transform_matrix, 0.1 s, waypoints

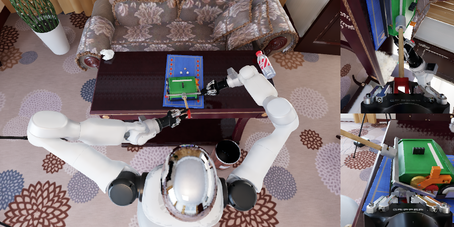R 587 -105 37, -11 81 -57, 99 13 0, 17. L 399 -23 144, 55 -80 -22, 44 6 90, 30. Camera -84 43 1054, 46 2 -89, 6 -100 1
right matrix: -0.074 0.991 -0.109 0.587 0.570 0.132 0.811 -0.105 0.818 -0.002 -0.575 0.037; gripper: 0.017
left matrix: 0.708 0.437 0.554 0.399 0.594 0.055 -0.803 -0.023 -0.382 0.898 -0.221 0.144; gripper: 0.030

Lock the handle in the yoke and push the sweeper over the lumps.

right matrix: -0.081 0.990 -0.116 0.587 0.567 0.141 0.812 -0.105 0.820 0.000 -0.573 0.037; gripper: 0.029
left matrix: 0.705 0.438 0.558 0.399 0.601 0.048 -0.798 -0.023 -0.376 0.898 -0.229 0.144; gripper: 0.000
